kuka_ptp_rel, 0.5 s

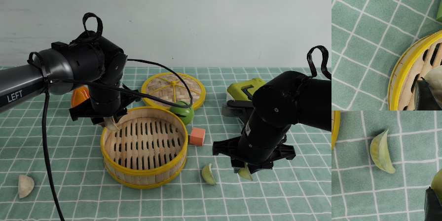R joints 31 96 -67 -7 58 40, 299 -142 92, 16 -2 -99, -9 -100 1, 23. L joints -27 109 -91 18 63 -58, 414 151 119, 33 13 -94, 42 -91 2, 23. Camera 14 27 513, 74 -2 -68, -2 -100 1

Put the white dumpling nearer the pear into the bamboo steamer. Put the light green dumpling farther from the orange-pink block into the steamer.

R: GRIP(17.7)
L: PTP_REL {A1 -10.23, A2 -0.60, A3 -0.73, A4 1.16, A5 1.67, A6 -3.13}
L: GRIP(17.8)
